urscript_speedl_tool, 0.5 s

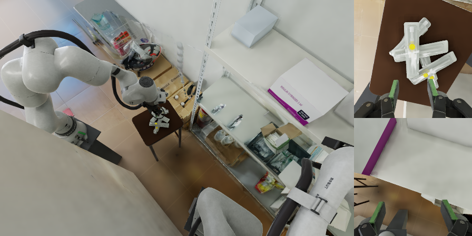R 537 620 143, 20 88 43, 89 2 -45, 91. L -150 1119 485, -1 100 -4, 79 -2 -61, 52. Camera 1938, 0 93 37, 100 0 0

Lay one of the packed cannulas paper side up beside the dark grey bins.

speedl(in_tool([0.000, 0.000, 0.000, 0.00, 0.00, 0.00]), a=5) # right
rq_move(0) # right
speedl(in_tool([0.000, 0.004, 0.012, 0.03, 0.02, -0.01]), a=5) # left
rq_move(108) # left
